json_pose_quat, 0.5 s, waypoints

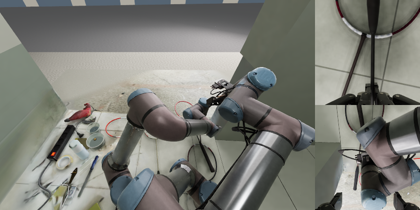R 376 -256 418, 47 2 -88, 0 100 2, 88. L 464 -239 40, -4 -2 -100, -19 98 -1, 7. Camera -123 56 913, 70 2 -72, 5 -100 2
{"right": {"position": [0.376, -0.256, 0.418], "rotation": [0.240, 0.001, 0.971, 0.011], "gripper": 0.088}, "left": {"position": [0.464, -0.239, 0.040], "rotation": [0.022, 0.096, -0.995, 0.009], "gripper": 0.007}}

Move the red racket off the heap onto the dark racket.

{"left": {"position": [0.464, -0.238, 0.029], "gripper": 0.028}}
